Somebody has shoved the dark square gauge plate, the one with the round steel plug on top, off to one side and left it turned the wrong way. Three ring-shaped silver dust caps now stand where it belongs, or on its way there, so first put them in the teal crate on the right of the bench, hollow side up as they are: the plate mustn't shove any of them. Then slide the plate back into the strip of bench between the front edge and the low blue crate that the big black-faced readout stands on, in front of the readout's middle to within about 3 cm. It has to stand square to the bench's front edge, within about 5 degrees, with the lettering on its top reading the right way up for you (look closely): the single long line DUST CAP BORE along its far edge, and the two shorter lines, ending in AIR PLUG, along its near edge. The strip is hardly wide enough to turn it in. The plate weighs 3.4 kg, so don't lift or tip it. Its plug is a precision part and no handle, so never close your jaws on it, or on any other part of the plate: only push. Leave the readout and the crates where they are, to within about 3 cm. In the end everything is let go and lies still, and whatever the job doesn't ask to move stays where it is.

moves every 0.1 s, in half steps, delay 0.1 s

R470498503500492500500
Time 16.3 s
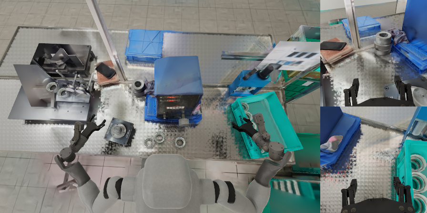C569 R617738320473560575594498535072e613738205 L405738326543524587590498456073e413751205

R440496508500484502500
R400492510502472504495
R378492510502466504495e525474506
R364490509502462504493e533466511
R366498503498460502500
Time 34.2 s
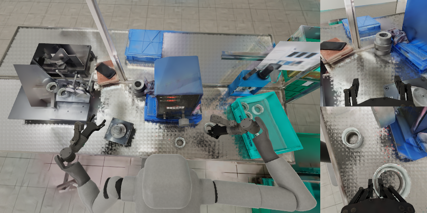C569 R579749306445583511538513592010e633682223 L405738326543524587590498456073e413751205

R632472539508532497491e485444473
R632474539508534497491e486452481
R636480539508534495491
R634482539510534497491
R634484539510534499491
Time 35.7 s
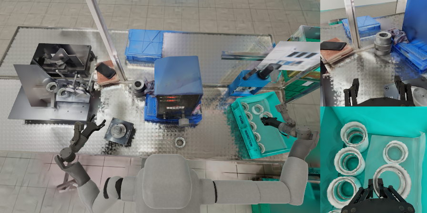C569 R673765332482579559596500529010e633696232 L405738326543524587590498456073e413751205

R552570521506520501491
R534564515504512502491
R513550509
R501534508
R498514504
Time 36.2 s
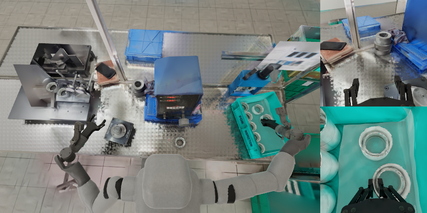C569 R680781334487577562598501520009e631709241 L405738326543524587590498456073e413751205

hold
hold
hold
R502498500502500500520
R502498500502500500520
R502500500500500500517
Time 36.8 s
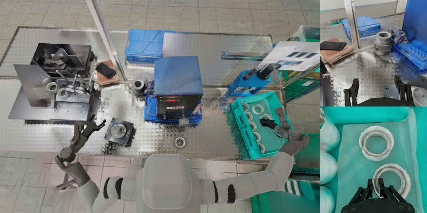C569 R680781335487576563598500520025e630710242 L405738326543524587590498456073e413751205

hold
hold
hold
hold
R498472500
R500442500
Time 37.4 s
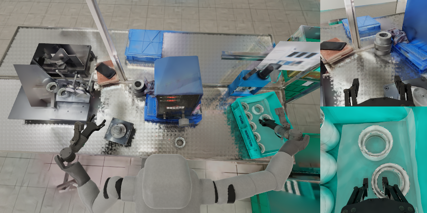C569 R680780335487577563598501520028e631707240 L405738326543524587590498456073e413751205

R479410492500490498500
R452396487498482500500
R425402475496472500500
R411410472496466500500
R398428466494462499500
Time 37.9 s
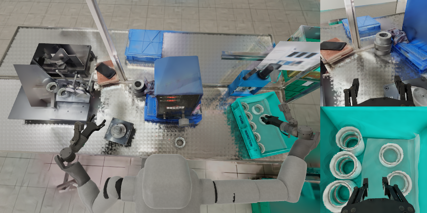C569 R666756331475577558593502537028e634693230 L405738326543524587590498456073e413751205

R390436464496462498500
R382458459496460498500
R377474458496460498500
R373494458496460500505e486436477
R373502458498460500505e487444485
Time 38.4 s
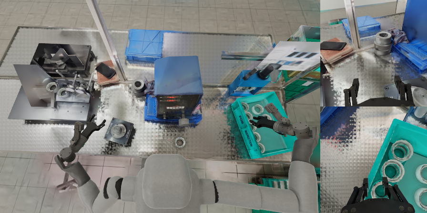C569 R636745323456578545575503567030e632678222 L405738326543524587590498456073e413751205

R375520454496460498500
R373522456498460500500
R373524456498460500500
R373524458500460500500
R373526458502460500500
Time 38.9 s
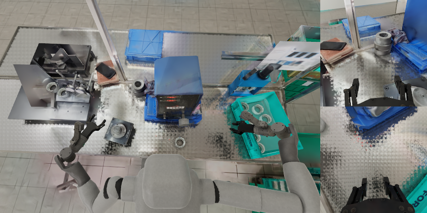C569 R604751312444579526547504588033e631672220 L405738326543524587590498456073e413751205

R373528458500462502500
R373528456500462502500
R373528458502462502500
R373528456502460504505
R373530454502460504505
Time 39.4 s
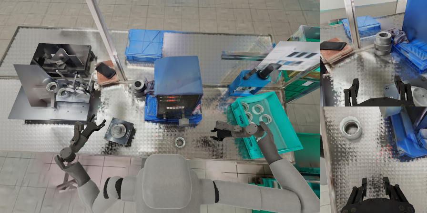C569 R573758301438578507514503599034e632680224 L405738326543524587590498456073e413751205

R379528455502464504500
R381524457502466504500
R400520461502470504500
R413514468503474506500
R436510478502482504500
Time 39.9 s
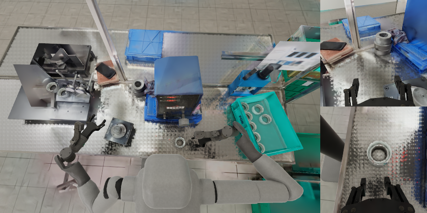C569 R547765291437577490486501599037e634698232 L405738326543524587590498456073e413751205

R448508483502486502500
R473504491502494500500
R490498497
hold
hold
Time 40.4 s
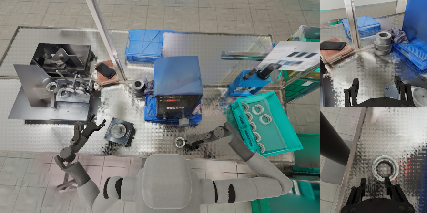C569 R540766288437576487480500598037e632707236 L405738326543524587590498456073e413751205

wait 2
R478516498
R457532492
R454552486
R467570489
R479566492
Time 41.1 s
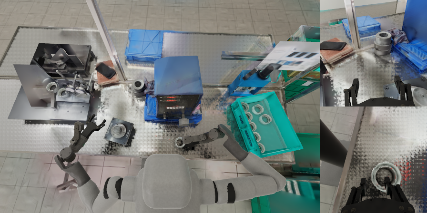C569 R533776288437577488481499598037e630713238 L405738326543524587590498456073e413751205

R485552491
R494528497498498500463
R498510496498498500463
R498500500500500500475
R500500500500500500489
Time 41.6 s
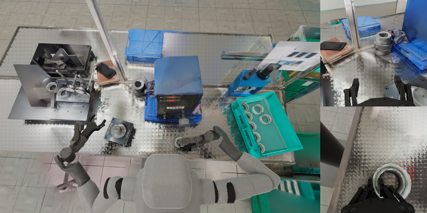C569 R531782287437577487480500598011e629717238 L405738326543524587590498456073e413751205

R500500500500500500489
R500500500500500500489
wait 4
R500472500
R502444500
R536422519500510498490
R572420535496522496490
R603432548495530492490
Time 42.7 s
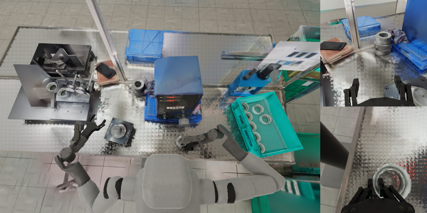C569 R538769289436576489487504599011e631708236 L405738326543524587590498456073e413751205

R615444549493534491490
R621454551493538491490
R623458548493540493490
R627462546495540492490
R627464544495540492490
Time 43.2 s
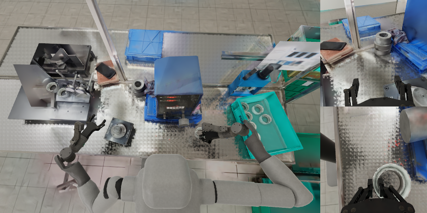C569 R567756300439579504520510597011e633683225 L405738326543524587590498456073e413751205

R629464542497542492490
R629462542499544494490e479432472
R630464540500544496490e482446476
R630468536500544496490
R630472532502546498490
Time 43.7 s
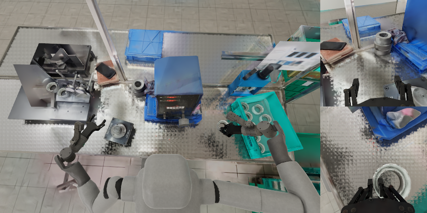C569 R598747310447581524555511583011e629668218 L405738326543524587590498456073e413751205

R632470533504548498490
R635476529504548498490
R635478527506550495490e500510482
R635492521506552495490e502516480
R627498522508550497490
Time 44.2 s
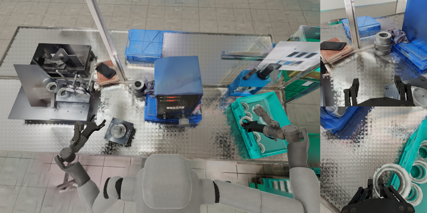C569 R631743317465581547585507552011e628666215 L405738326543524587590498456073e413751205

R624522512506550497490
R619538507506550497490
R615554501504550498490
R610562499504550498490
R606572498504550496490
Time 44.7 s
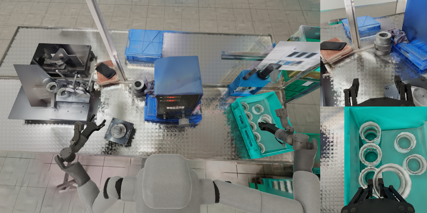C569 R662753319492579561600503509011e629671215 L405738326543524587590498456073e413751205

R604578496504550496490
R590580497504542496490
R580582496504536496490
R554576499502524498490
R534570499500514498490
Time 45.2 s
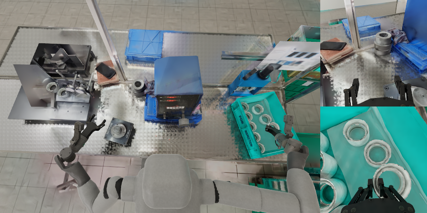C569 R683773318517577562597500474011e632679220 L405738326543524587590498456073e413751205

R516552500
R504542498
R502520498
R502508498
R504498502
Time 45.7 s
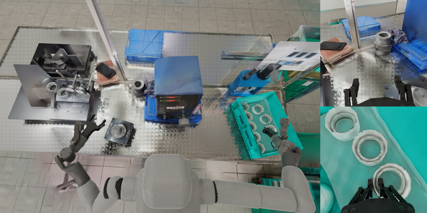C569 R685781318519577561596500472011e633685223 L405738326543524587590498456073e413751205

hold
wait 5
R500500500500498500518
R500500500500498500518
R500500500500500500515
R498502498
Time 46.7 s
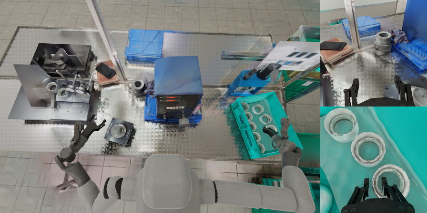C569 R685781318519576562596499472027e634685223 L405738326543524587590498456073e413751205

R496502498
hold
hold
R502476498 L499502492495500507500
R502450498 L497506486487500511500
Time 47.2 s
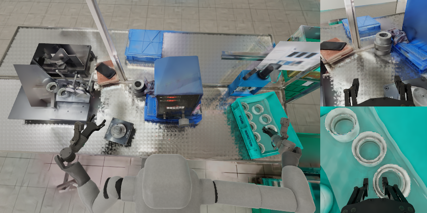C569 R685780318519577561596499472028e633683222 L405738326543526587590498456073e412750204

R473420507500492504500 L496506482483500516500
R437410510499482508500 L496506480482500520500e463458475
R413410512499476508500 L496506480482500520500e461454476
R403418511497472508500 L496510482484502518500
R393426510497470510500 L495510486485502515500
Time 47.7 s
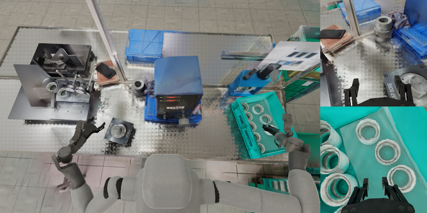C569 R669761319504580560599505487028e631674216 L403740321538545581590505456073e405742200

R393428510497472510500 L495508486485502515500
R386442509497472510495 L497508488486502517490
R380454510499470510495 L497508488488504517490e469456489
R376472504497468508494 L497510490487506515488e469454489
R374482502497470508500 L495512490487504515493
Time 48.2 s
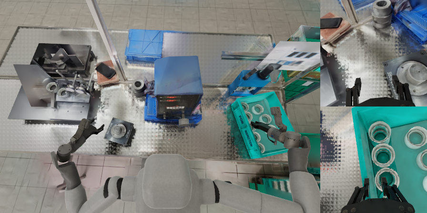C569 R640748320482581556598514512023e628669212 L402742319533559574587512452062e398734199

R371496498497470508500 L495512490487504515491
R373506494497470506500 L497510492488506517494
R373512492497472508495 L497510494490506517491
R370516490499472510495 L499510494491508515494e478460498
R372520488499472508495 L497514494491508513492e478458498
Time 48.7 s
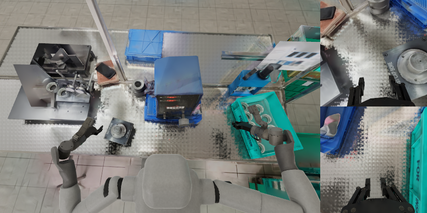C569 R609750319463580547591521536018e629670213 L401745317527569567583519447048e393726199

R372522488499472508500e514534519 L496516496489506513494
R372522488499472508500e516538523 L496516496489506515491
R372520488501472508500 L496514498491508515494
R372522486501474508495 L500514498493508513492
R372524484501474508495 L498514500493508513494
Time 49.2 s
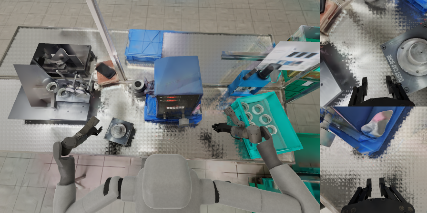C569 R578756316448578536579527555014e632679219 L400749316522577560577524440037e388718201

R372524482501474510500 L500514500493510513492e483464508
R373522480501474510500 L500514500493510513494e483462510
R373522480503476510500 L498518498493510513492
R372520480503478510500 L496518500493510513494
R371522478503478510500 L498518502493510513492
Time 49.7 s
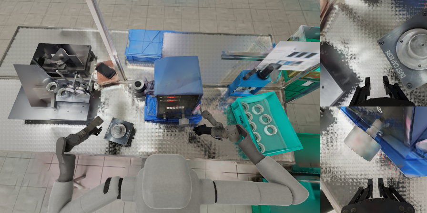C569 R547762312436573526564531571011e633695231 L400752316518582554568529433025e385712203

R372522480505478510500 L500516502493512513494
R373520478505480510500 L500518502493512511492
R373518474503482510495e461610552 L498518502495512509494
R371516476503484510495e449614551 L498518502495512509492
R370514480505486512500 L498518502495512509495e489476515
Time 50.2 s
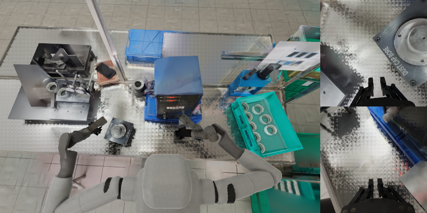C569 R515767307428567518549531581004e625718246 L400756317515586548558532425013e382707207

R372514484505488512496 L500518504495512509495e490476517
R372514484505488510500 L498518504495512509500
R374512486505490508500 L498518504495514509493
R374510486503490508500 L498518504495514509500
R388508487503492508500 L498516504497512506500
